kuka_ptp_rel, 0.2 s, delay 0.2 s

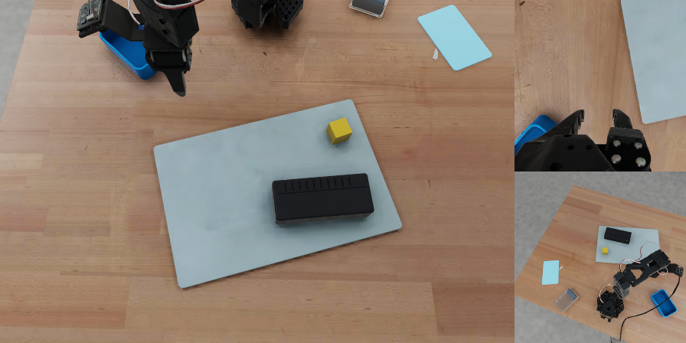R joints 37 -5 19 76 42, 152 -109 70, 1 -1 -100, 100 4 1, 27. Camera 413 -6 469, -33 -1 -94, -2 100 -1

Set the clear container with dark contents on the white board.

PTP_REL {A1 -14.04, A2 -0.55, A3 0.63, A4 0.10, A5 2.10}
GRIP(40.5)
